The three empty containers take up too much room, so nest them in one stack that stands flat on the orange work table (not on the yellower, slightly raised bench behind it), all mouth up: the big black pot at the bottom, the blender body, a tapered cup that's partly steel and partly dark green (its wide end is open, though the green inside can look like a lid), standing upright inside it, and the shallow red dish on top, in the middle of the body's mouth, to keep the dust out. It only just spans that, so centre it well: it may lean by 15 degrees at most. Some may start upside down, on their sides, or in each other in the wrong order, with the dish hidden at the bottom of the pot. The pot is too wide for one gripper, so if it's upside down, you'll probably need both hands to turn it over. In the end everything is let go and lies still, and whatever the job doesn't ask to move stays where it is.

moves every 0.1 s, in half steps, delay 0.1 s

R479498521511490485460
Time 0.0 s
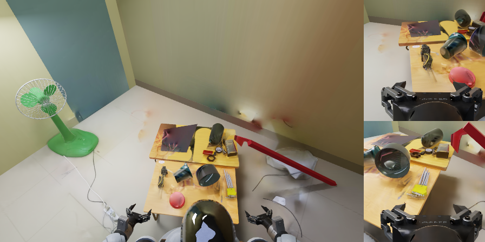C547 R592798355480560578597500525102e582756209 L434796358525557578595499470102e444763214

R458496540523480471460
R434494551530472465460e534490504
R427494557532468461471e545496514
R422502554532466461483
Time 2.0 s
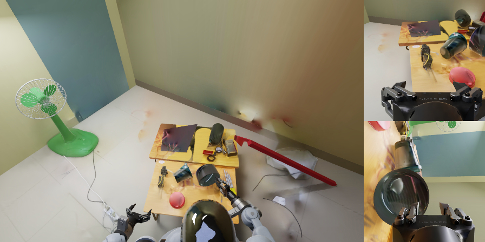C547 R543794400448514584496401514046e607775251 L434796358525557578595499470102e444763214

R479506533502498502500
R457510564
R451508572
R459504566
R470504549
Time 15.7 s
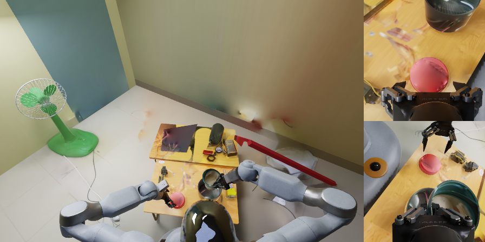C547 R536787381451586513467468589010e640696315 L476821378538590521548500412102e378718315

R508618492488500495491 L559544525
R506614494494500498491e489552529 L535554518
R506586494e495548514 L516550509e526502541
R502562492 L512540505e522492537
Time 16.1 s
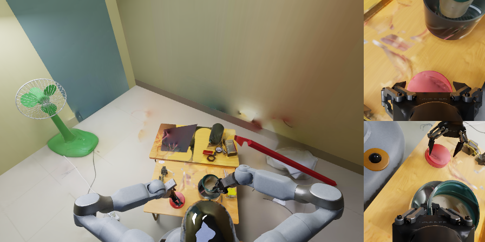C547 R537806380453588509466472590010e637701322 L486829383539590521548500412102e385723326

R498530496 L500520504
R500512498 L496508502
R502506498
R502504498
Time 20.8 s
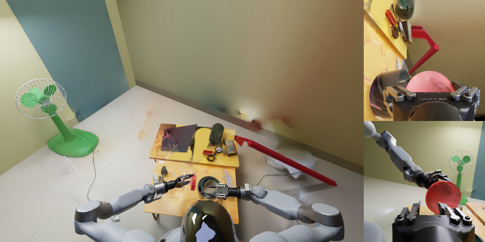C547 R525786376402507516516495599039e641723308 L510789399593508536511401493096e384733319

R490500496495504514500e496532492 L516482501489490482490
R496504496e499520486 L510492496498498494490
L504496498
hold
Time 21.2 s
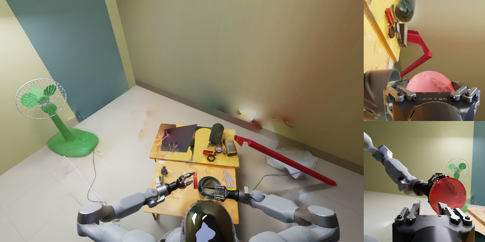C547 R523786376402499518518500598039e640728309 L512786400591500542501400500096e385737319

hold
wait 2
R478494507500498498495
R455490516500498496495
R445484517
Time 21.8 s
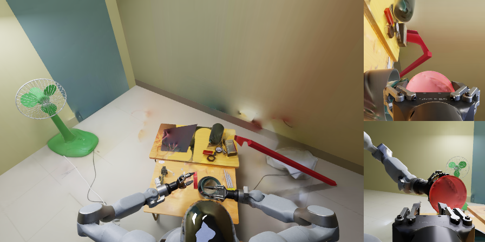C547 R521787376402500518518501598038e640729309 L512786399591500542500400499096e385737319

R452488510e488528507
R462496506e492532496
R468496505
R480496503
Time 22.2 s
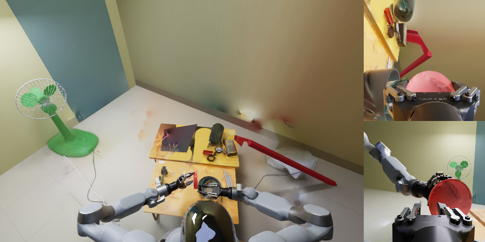C547 R512785379402501517517500598035e638732311 L512786399591500542500400499096e385737319

R492496500
hold
hold
R498500500500500500465
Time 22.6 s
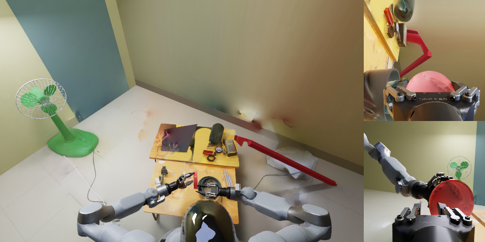C547 R511785379402500517517500598035e637733312 L512786399591500542500400499096e385737319

R498500500500500500465
R498500500500500500476
R498498500500500500495
hold
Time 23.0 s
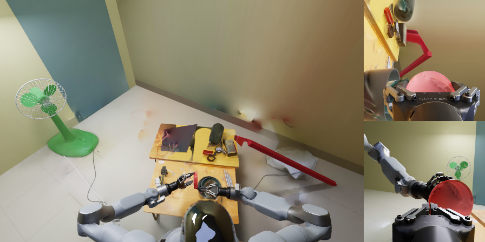C547 R511785379402501518518500598004e637733312 L512786399591500542500400499096e385737319

hold
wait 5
L500500500500500500514
L500500500500500500507
L500500500500500500506
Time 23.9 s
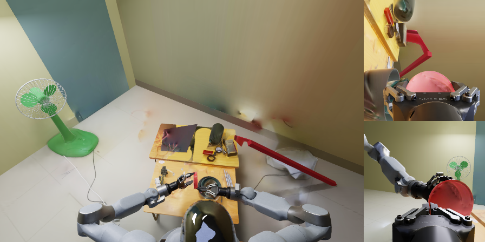C547 R510785379402501517517500598004e637733312 L512786399591500542500400499098e385737319

R504502504
R504504504
R504502504
hold
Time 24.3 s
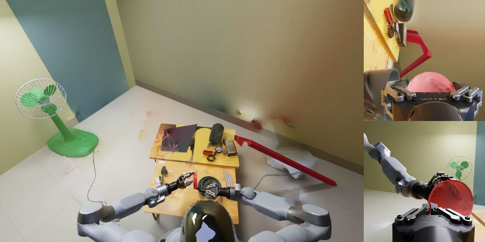C547 R510785378402501517517500599004e637733312 L512786399591500542500400499101e385737318

R542500502502500498497 L469500485
R580500502502498496497 L437502471
R591506522509492474497 L416506450496504510500
R575506531518484453497e519464477 L417506432493510518500
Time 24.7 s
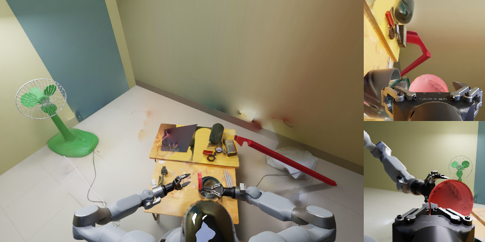C547 R520786378401505514514498599004e639730309 L504786396591501542501400500101e381733313

R562492539526480449497e513466487 L445500428491516532500
R554488540526482451497 L473500427488522543500
R548492538524480449497 L491486426488526543500
R548488536524478451497 L489484430488526543500
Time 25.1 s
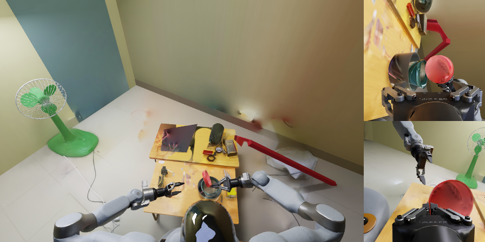C547 R533789383408540503496482598004e642723308 L493789381592528528527404507101e374720301

R546488536524478451497 L491486444492522534500
R546492536524480449497 L494486458495516526500
R542490534524478449497 L499492476499508514500
R539492530522478449497e486488537 L502492492
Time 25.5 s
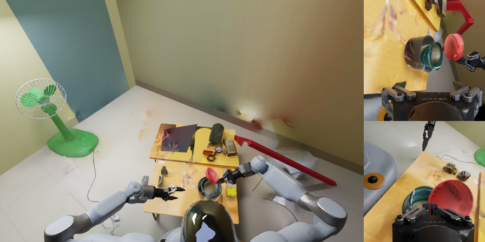C547 R544790389430571499472473592003e640717313 L491787371586550514549413508101e372715297

R541494530522478449497e484490537
R537492530522478451497
R539494530522476451497
R539496526522476451497
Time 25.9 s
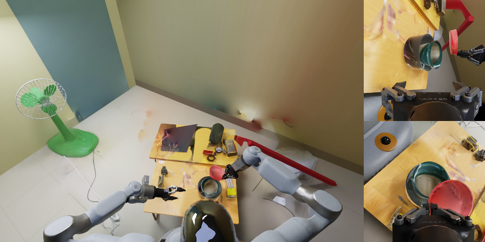C547 R555791395462592503447475581003e637714320 L492787370585550513550414507101e372714296

R533498521516482459497
R523498515513486467497
R512500507507492482497
Re496484506
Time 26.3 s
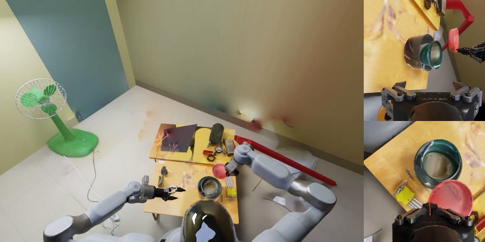C547 R562790400487599511433483572003e634710326 L491787370585551514550414507101e372714296

Re500488502
hold
hold
hold
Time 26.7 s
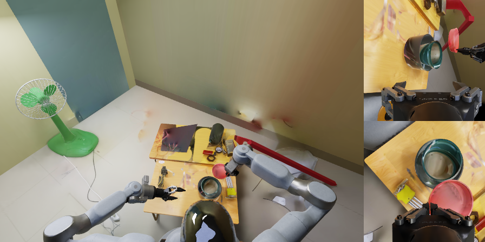C547 R562790400489599511432484571003e633708327 L491787370585551514550414507101e372714296

R473500473
R448498446498500498497
R424496419
R416496412496496498497
R435512429e483484523
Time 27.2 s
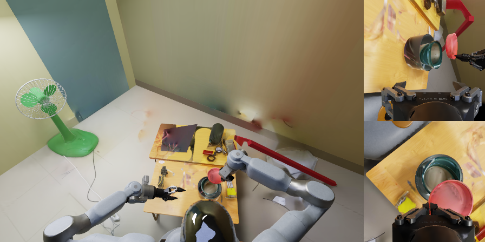C547 R551790389490599510433485573003e632708329 L491787370585551514550414507101e372714296

R456528454e485484521
R487536479
R496536490
R502522498
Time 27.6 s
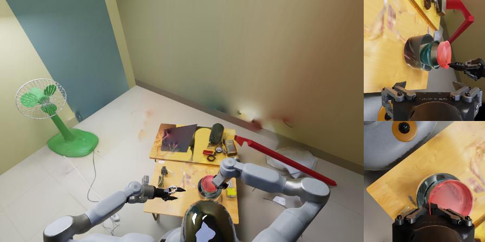C547 R543794381489599510431486571003e630707332 L491787370585551514550414507101e372714296

R502510498
hold
hold
R502506500
R502510500
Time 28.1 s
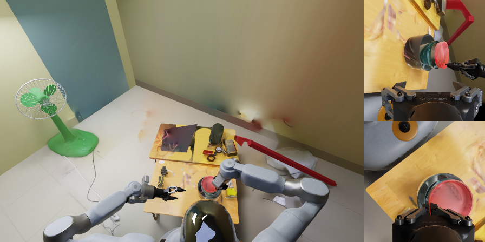C547 R544796381490599509431486571003e630707332 L491787370585551514550414507101e372714296

R502512500
R502512500e496486506
R502512500e494484506
R504508500
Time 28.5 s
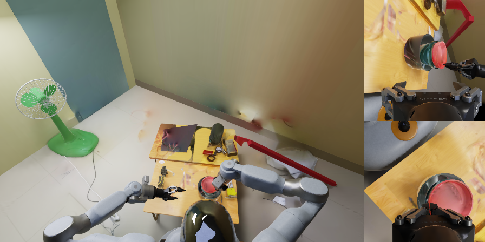C547 R544799381489599509431486571003e630707332 L491787370585551514550414507101e372714296

R502508502
R502510500
R502512500
R504514500
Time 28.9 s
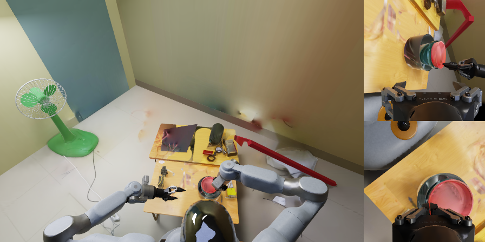C547 R543800381489599510431486571003e630706333 L491787370585551514550414507101e372714296

R500500500
R500500500
R500498500
R502498498
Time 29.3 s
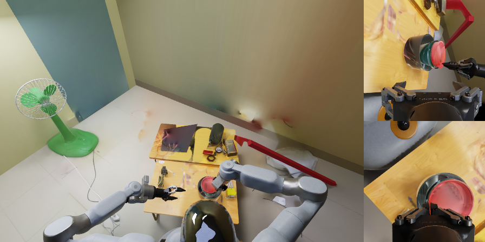C547 R543800381490599510431486571003e629706333 L491787370585551514550414507101e372714296

hold
R502498498500500500515
R502498498500500500515
R500498500500500500513
R500498500500500500505
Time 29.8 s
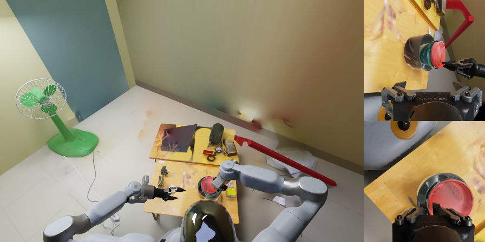C547 R543800381490599510431486571015e629706333 L491787370585551514550414507101e372714296

hold
hold
hold
R504458496
R508414492
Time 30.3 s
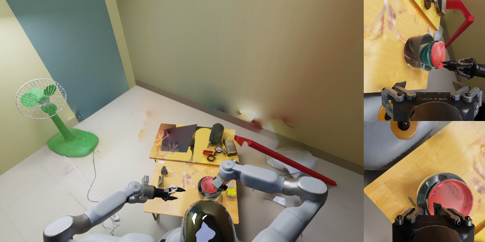C547 R544799380490599509431487571018e630705332 L491787370585551514550414507101e372714296

R542398500
R578408502
R592440504
R582460504
